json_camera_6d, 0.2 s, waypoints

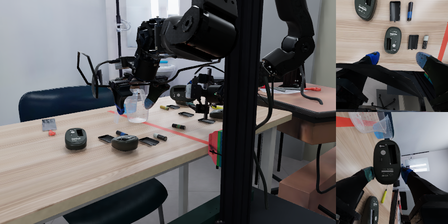R 71 -63 1008, -66 -6 75, 8 -100 -1, 57. L -86 -6 751, -28 82 50, 72 -17 68, 79. Camera 289, 0 -97 -24
{"right": {"position": [0.071, -0.063, 1.008], "rotation": [-0.745, -0.057, -0.665, 0.081, -0.997, -0.006], "gripper": 0.057}, "left": {"position": [-0.086, -0.006, 0.751], "rotation": [-0.640, -0.545, 0.542, 0.717, -0.169, 0.677], "gripper": 0.079}}

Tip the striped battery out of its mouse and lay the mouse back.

{"right": {"position": [0.081, -0.062, 1.023], "rotation": [-0.741, -0.238, -0.627, 0.191, -0.971, 0.142], "gripper": 0.016}, "left": {"position": [-0.087, -0.006, 0.751], "rotation": [-0.635, -0.552, 0.540, 0.719, -0.167, 0.675], "gripper": 0.079}}
